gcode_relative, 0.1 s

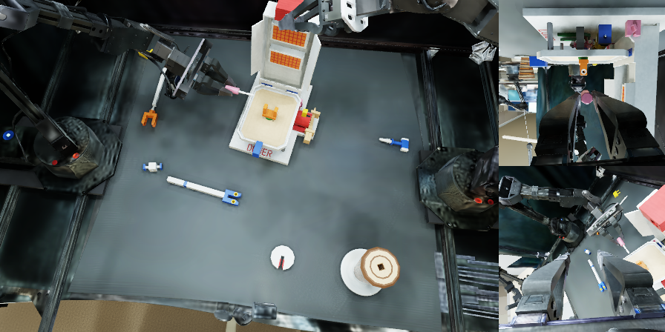R 118 -10 376, 15 88 -46, 60 -45 -66, 37. L 157 101 128, -23 -87 -44, 97 -24 -4, 13. Camera -305 21 802, 38 2 -93, 9 -100 1

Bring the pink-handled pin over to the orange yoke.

T1 G91 G1 X-2.1 Y1.4 Z1.3 A0.2 B0.3 C0.2 S37.5
T2 G91 G1 X-0.7 Y-6.3 Z-10.0 A0.3 B-0.3 C0.1 S0.0
